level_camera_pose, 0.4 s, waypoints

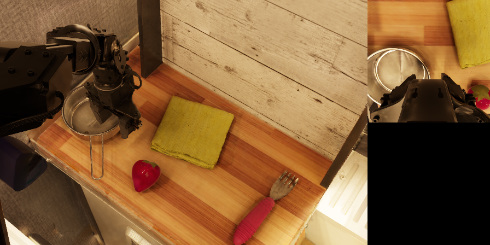R -99 574 382, 0 100 -1, 81 -1 -59, 35. Camera 611, 0 83 55, 100 0 0
R475644345500600499581499441035

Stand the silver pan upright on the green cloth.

R475647346500600498580499441029
